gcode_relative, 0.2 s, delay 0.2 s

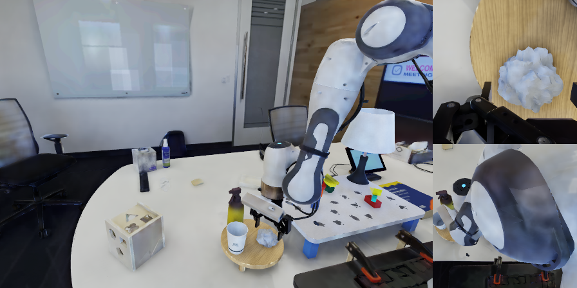R 420 227 86, 0 0 -100, 87 50 0, 88. Camera -146 612 662, 90 -28 -34, -29 -96 3

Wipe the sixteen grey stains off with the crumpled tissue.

G91 G1 X0.2 Y0.1 Z-6.0
